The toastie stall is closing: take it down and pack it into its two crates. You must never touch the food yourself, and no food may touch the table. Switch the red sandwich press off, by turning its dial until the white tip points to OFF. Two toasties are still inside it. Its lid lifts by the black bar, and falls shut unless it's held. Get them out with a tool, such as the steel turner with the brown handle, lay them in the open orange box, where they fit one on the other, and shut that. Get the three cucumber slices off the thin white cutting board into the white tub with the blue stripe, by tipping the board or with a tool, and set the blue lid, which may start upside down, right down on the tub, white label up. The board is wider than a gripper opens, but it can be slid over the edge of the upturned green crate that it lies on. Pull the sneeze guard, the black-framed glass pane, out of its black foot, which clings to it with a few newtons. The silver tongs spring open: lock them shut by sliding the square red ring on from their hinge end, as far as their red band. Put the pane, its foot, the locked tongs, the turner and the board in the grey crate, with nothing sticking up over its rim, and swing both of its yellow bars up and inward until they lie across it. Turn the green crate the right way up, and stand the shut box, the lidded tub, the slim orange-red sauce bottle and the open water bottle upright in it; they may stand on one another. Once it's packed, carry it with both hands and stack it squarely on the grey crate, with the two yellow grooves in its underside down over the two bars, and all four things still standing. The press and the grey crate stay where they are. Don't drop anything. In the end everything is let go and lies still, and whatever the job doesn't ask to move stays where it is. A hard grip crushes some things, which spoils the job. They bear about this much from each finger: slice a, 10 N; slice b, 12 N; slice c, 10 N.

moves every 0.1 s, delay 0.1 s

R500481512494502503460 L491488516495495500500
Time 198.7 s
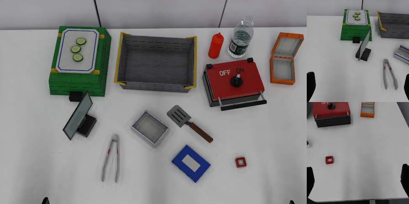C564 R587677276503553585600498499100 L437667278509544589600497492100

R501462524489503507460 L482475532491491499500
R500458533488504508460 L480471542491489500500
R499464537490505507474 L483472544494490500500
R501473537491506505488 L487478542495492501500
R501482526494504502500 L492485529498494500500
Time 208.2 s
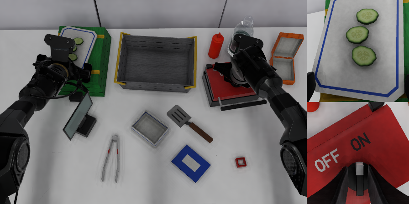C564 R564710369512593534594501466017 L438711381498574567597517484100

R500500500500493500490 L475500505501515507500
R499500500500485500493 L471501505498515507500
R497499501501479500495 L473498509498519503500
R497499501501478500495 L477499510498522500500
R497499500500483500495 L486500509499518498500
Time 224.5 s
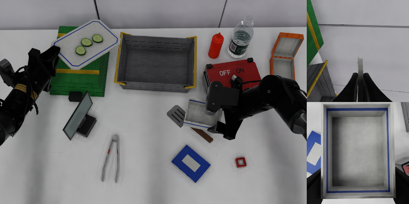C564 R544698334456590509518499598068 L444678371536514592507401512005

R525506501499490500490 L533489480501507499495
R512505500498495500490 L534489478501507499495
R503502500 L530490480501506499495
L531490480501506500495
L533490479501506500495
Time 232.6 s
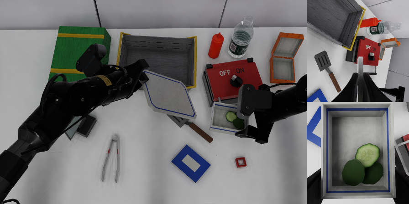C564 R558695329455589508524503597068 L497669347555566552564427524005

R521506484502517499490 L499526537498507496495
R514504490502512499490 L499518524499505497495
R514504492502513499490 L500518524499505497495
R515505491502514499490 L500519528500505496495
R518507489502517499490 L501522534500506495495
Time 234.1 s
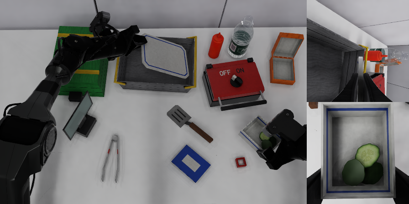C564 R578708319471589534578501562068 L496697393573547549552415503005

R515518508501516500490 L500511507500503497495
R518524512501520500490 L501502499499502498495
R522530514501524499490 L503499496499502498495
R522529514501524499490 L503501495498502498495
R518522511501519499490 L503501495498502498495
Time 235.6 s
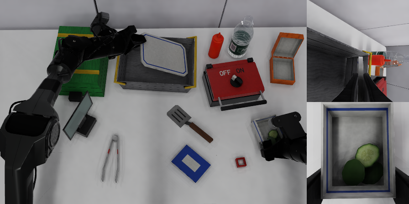C564 R588727327485589543596503527068 L496699395576545548550413502005

R503508497
R503506496
R503504496
R502504495
R502504495
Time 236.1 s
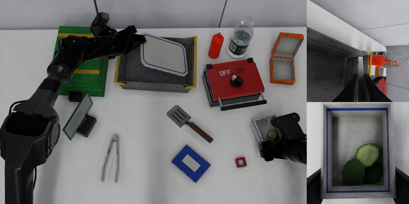C564 R588728327486589544596502527068 L496699395576545548550413502005

R502504495
R502503496
R501501498
hold
hold
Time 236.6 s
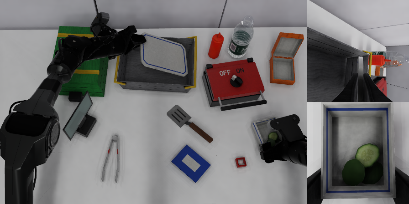C564 R589729326487589543596501527068 L496699395576545548550413502005

R500500500500501500520 L505504500500500506495
R500500500500501500520 L509508501500499512495
R500500500500500500516 L509511502500499515495
L511512502501499515495
R499491499 L507511502502499510495
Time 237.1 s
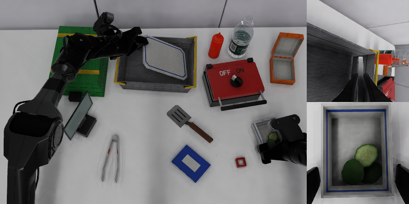C564 R589729326488589543597501526086 L498703394570554546560420504005

R499484498 L503509503502499506495
R500479498 L500507504502499503495
R499484500 L499504505502499503495
R499485502 L499501504503499502495
R499485502 L499499504503499502495
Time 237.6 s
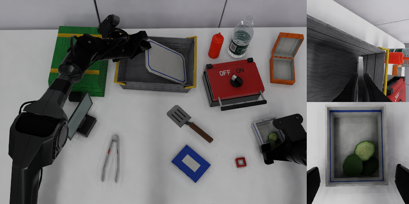C564 R589724324488590542597500526086 L499706394568557546563422504005

R500485502 L499498504503499502495
R500486502 L500498503503499502495
R500486502 L500498503502499502495
R501486502 L500498502
R501486502 L501498501
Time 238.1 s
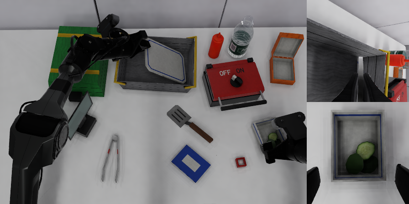C564 R589720324488590542596501526086 L499706395567557547563423504005

R501489503
R501492503
R501494503
R501494503
R501495503
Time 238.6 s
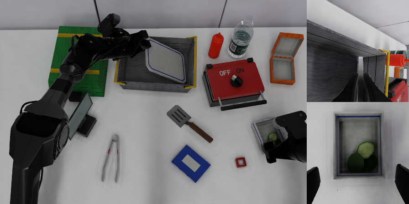C564 R589719324487590542596501526086 L499706395567558547564423503005

R501495503
R501496503
R501497502
hold
hold
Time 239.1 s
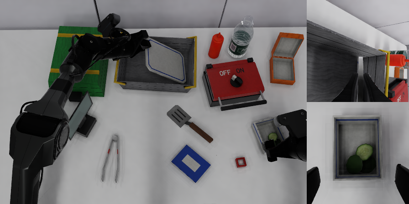C564 R589718324487590543597501526086 L499706395566558547564423503005

hold
hold
R492494512504498498506 L500499501499495499540
R485488524508496496506 L500498503497491498540
R480484533511494494500 L501498503495488498540
R486489526509496495500 L502501500496492498540
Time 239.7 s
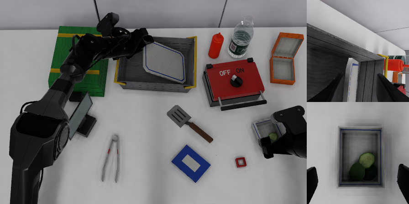C564 R585714330488587548595497530092 L499704397563557552562422510049

R484489524509496496500 L501502499495491499540
R479489525509495496500 L501503499495490499531
R473486530511494496500 L501502500494488499514
R481490522508496497500 L502502499496492500500
R478489520508496499500 L501504500495491500500
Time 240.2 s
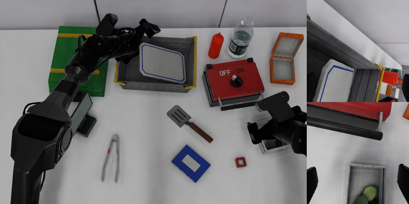C564 R577709339489581557592487536092 L499703398557559558558422523095

R473488520509494500500 L499505501494489499500
R466485523511493501500 L498505503494487498500
R475489518509495500500 L499503502496491499500
R473490517509495501500 L499502502496491499500
R468490517510494502500 L499503503496489499500
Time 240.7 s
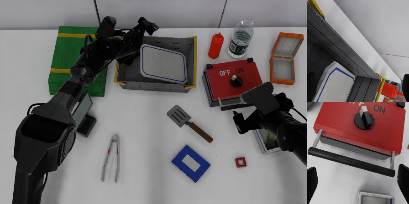C564 R568703346484575565590483541092 L498704399549562561552423537095

R461487519512492502500 L498504505495486498500
R472491515509494501500 L499504503496491499500
R470492513508495502500 L497508503496491499500
R465493513509494503500 L494514503494489499500
R458492514510492503500 L492518503493486499500
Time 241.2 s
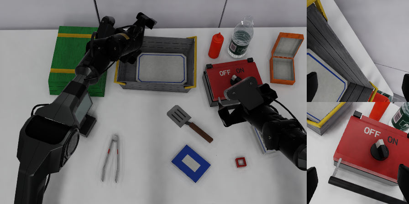C564 R555700351476566571585480548092 L497703401540564566542423549095

R469495510508495503500 L495516502495490500500
R468496506507494504500 L495516501495491500500
R462497503507492505500 L493517501494490500500
R455497503507490507500 L491519501493487500500
R465497502506492506500 L493518499494491501500
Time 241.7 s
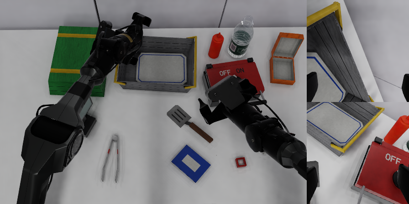C564 R541698354466558574582479554092 L495706403531567568530425560095

R465497498505491507500 L494517496494493501500
R460498495504489507500 L494516494495494502500
R453498493504488509500 L493517492495494501500
R464499494503490506500 L495516493495496502500
R464499491503490507500 L494507487496498502500
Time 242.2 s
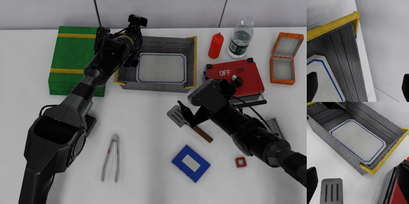C564 R526697352452552571576483563092 L493709402525570567522428566095

R461499487502489508500 L493496482498500502500
R455499484501487509500 L492491478498501502500
R465499488501490507500 L495493485
R466500485500489507500 L492492486500503504500
R463501481499488508500 L488492483500505507500
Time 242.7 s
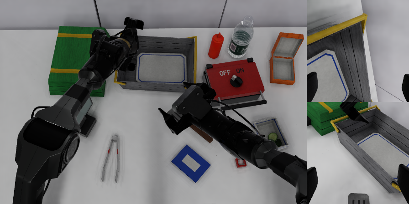C564 R514697348440547565568488572092 L490704396524571567522429567095

R457501476498486509500 L484490480500507509500
R467501481499489507500 L487493486500506508500
R468501479498489507500 L484494488500507509500
R466502475497487507500 L480497488500509511500
R462503470496485508500 L475498485499511513500
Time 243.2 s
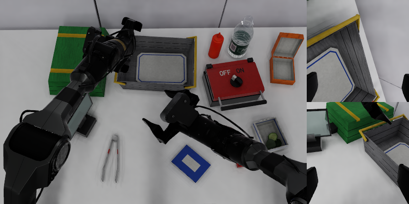C564 R502698341428543554558496581092 L487697391523571567536430562095

R471502476497489506500 L471495481499514516500
R482501486498493504500 L469494477499516518500
R490501493499497503500 L469493473499518519500
R494501496500498503500 L470493471499518519500
R495501496 L472496469499519518500
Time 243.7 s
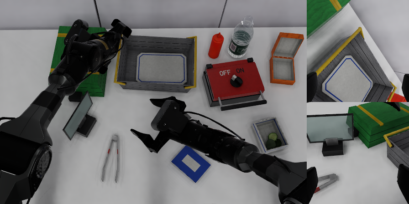C564 R495698335422541547551500586092 L476690383522574564562439549095

R495501496 L473498468500520517500
R496502497 L474501467500520517500
R498502497 L475503467500520517500
R499502498 L476505466500521517500
L477506466500521516500
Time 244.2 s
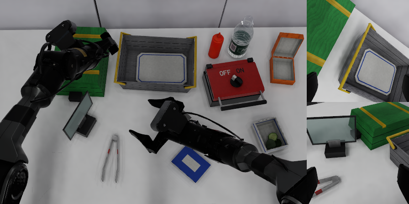C564 R494698335420539546550500587092 L466686371522576561585454526095

L479509465500521516500
L480510464500521515500
L480513464500521515500
L481514463500521515500
L482517462501521515500
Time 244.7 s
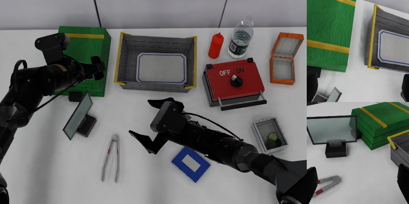C564 R494698335420539546550500587092 L457686358524578558596472498095

L483518461501521514500
L485518463502520513500
L487516468502517511500
L489514474502514509500
L493511483501509506500
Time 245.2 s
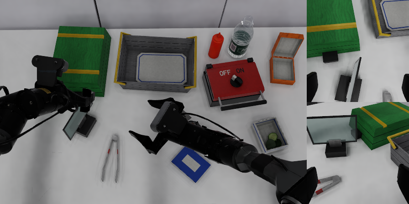C564 R494698335420539546550500587092 L452690345526580554595489471095

L494510486501507505500
L494510486500506504500
L494511485500506504500
L495511486500505504500
L496511488500505504500
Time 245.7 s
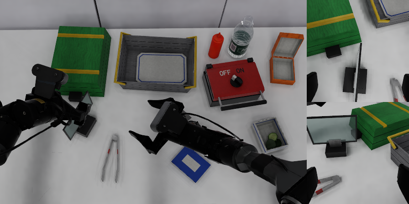C564 R494698335420539546550500587092 L450692340526580554592496462095

L495510489499504503500
L495510489499504503500
L495509489499504503500
L497509490499503502500
L497508493
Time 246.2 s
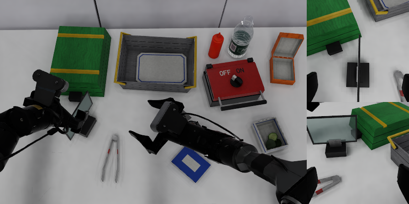C564 R494698335420539546550500587092 L449692337526580554590501456095

L498508495
L498507496
L498507496
L498508495
L498506496
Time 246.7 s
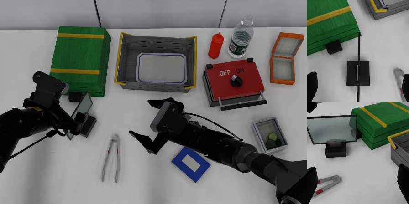C564 R494698335420539546550500587092 L449693337526580554590501456095

L499504498
hold
hold
hold
L502512505499499500460
L503520509499499500460
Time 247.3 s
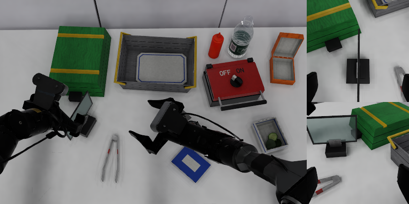C564 R494698335420539546550500587092 L448694337526580554590500457080

L504524510499500500464
L506521509500501500483
L506516507500501500494
L506513506
L506511505
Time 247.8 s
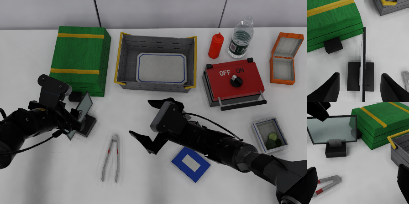C564 R494698335420539546550500587092 L449702340525581554591500458045

L506510504
L506510504
L506509504
L506509504
L506507503
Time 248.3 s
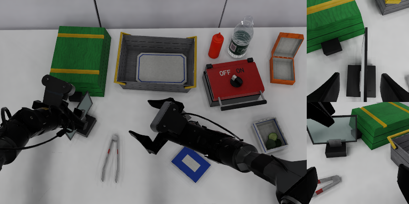C564 R494698335420539546550500587092 L449706342525581554591500458045

L505504502
L505502501
L504501500
L504501500
L504501500
L503501500
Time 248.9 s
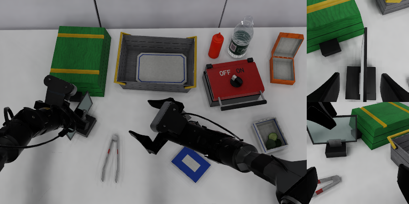C564 R494698335420539546550500587092 L450707342525581553591500458045

L502500501
hold
hold
hold
L500498501
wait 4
L500500500500500500491
L500500500500500500491
L500500500500500500482
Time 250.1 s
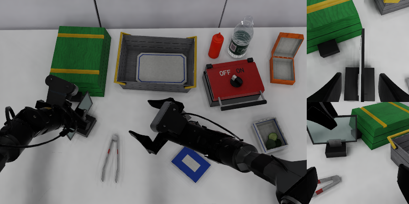C564 R494698335420539546550500587092 L451707343525581553590500457036

L500500500500500500482
L500500500500500500482
L500500500500500500485
L500500500500500500488
L500500500500500500492
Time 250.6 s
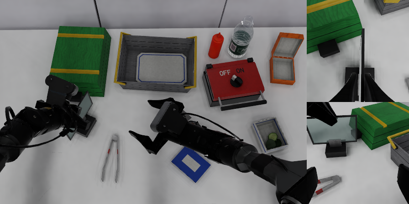C564 R494698335420539546550500587092 L451707343525581553590500457003

hold
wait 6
L501486500
L501472500
L513462501501501499497
L524456503502502499497
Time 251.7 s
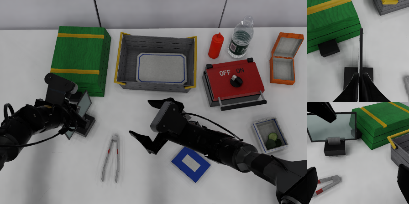C564 R494698335420539546550500587092 L451702343525582552590500457003

L535464504502503499497
L540473503501503499497
L538480503501503499497
L527486503
L522489504
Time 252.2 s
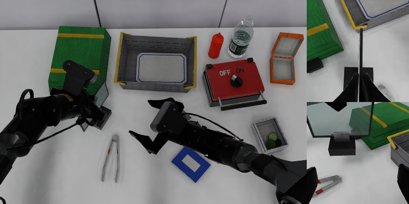C564 R494698335420539546550500587092 L466692343529581551588499452003

L520490504501501500497
L520490504
L518490504
L515491504502501499497
L512492504
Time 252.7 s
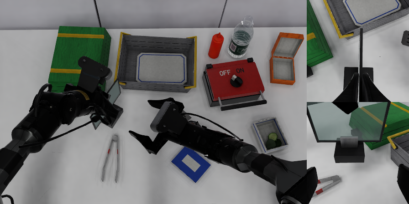C564 R494698335420539546550500587092 L474691344529582550587500450003

L510492504
L510492503
L510492503
L509492503
L506492503
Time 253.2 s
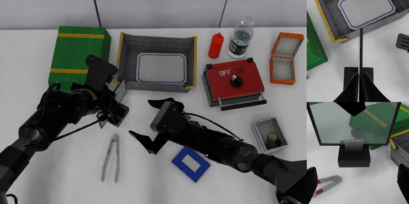C564 R494698335420539546550500587092 L477690344530581550586500450003

L504493503
L502494503
L502494503
L502494503
L502494503
L502495503
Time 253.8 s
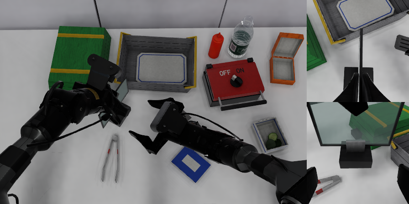C564 R494698335420539546550500587092 L478689344530581550587499450003

L501496502
L500497502
L500498501
L500498501
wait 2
R490509506
R481518512
R478518514
